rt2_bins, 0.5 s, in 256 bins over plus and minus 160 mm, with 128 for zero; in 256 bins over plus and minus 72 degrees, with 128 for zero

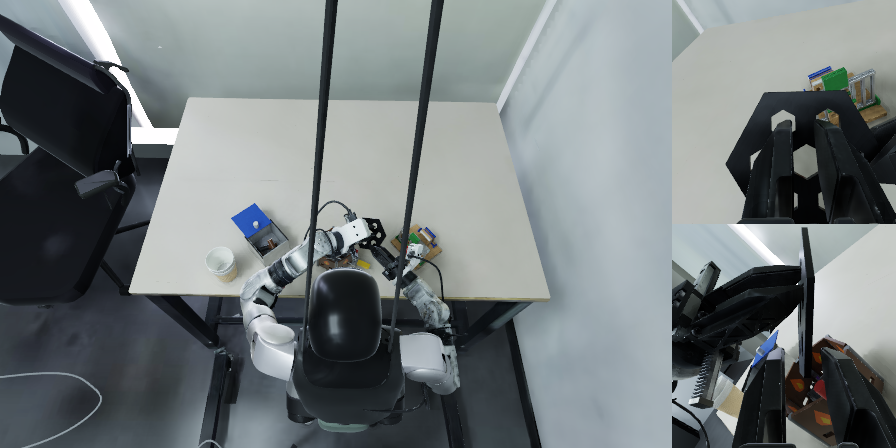R 299 -78 126, 75 66 7, 49 -48 -73, 18. L 332 -75 158, 46 -83 -33, -88 -36 -32, 12. Camera -163 33 1019, 51 -1 -86, 1 -100 2

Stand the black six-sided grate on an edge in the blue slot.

0 130 130 128 129 128 129 255 128 128 128 128 128 128 255
